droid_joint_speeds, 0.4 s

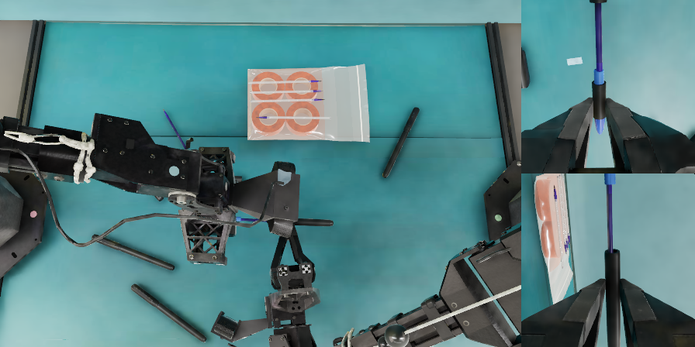R joints 31 46 -2 -73 106 45, -32 -30 104, 99 11 1, -1 1 100, 9. L joints -2 8 15 -1 59 2, -18 62 112, -1 -14 -99, -100 6 0, 6. Camera -167 7 801, 30 0 -95, 1 -100 0

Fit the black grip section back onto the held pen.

[0.00, 0.00, 0.00, 0.00, 0.00, 0.00, 1.00, 0.00, 0.07, -0.10, 0.00, 0.04, 0.00, 1.00]
